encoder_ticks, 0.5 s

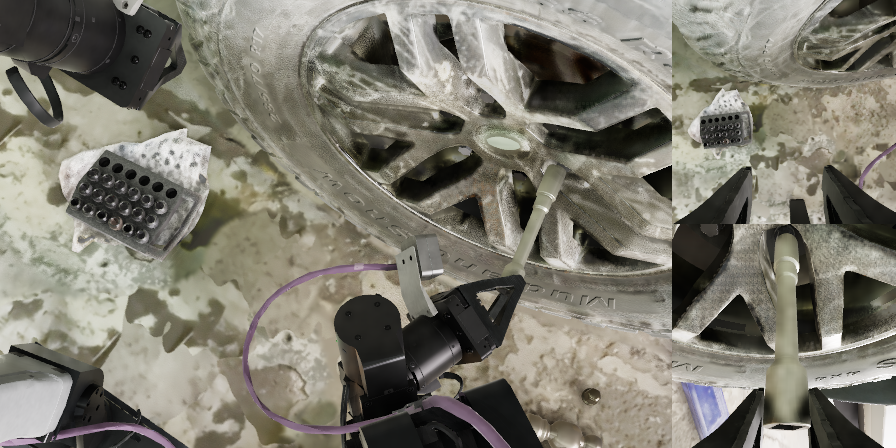R joints 51 118 32 61 70 -52, 339 -64 400, 92 -35 -15, 4 -29 96, 21. L joints 12 74 91 -79 6 11, 275 269 632, 48 -1 -88, -2 -100 0, 35. Camera 68 -33 1138, 30 19 -93, 54 -84 0
2627,3387,2416,2741,2842,1456,21,2188,2892,3087,1148,2122,2178,35

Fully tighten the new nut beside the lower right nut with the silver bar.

2612,3407,2439,2735,2841,1454,0,2188,2892,3087,1148,2122,2178,36
